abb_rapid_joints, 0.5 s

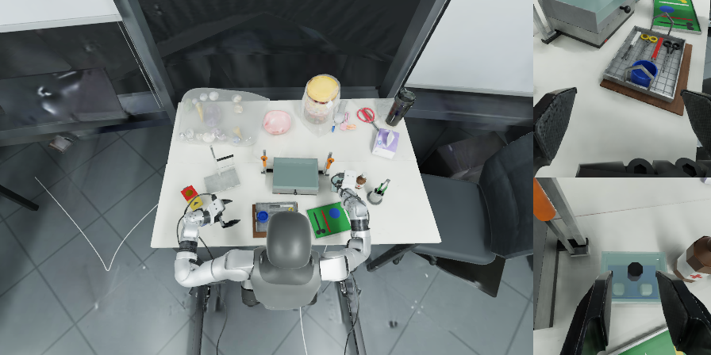R joints -36 -42 -1 0 63 60 -27, 397 -249 90, 79 -8 -60, -10 -100 0, 34. L joints 9 64 15 -6 -42 6 -67, 234 201 115, 41 -81 -42, -89 -46 0, 84. Camera -173 44 1160, 47 3 -88, 5 -100 -1
T_ROB_R: MoveAbsJ [-36.0,-41.8,-1.4,0.4,62.6,59.8,-26.8], vmax, fine, tool0;
T_ROB_R: g_MoveTo 34.2;
T_ROB_L: MoveAbsJ [9.4,63.8,15.2,-5.5,-41.7,6.5,-66.8], vmax, fine, tool0;
T_ROB_L: g_MoveTo 84.0;

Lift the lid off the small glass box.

T_ROB_R: MoveAbsJ [-36.3,-41.5,-0.4,2.4,60.7,57.8,-25.0], vmax, fine, tool0;
T_ROB_L: g_MoveTo 85.2;
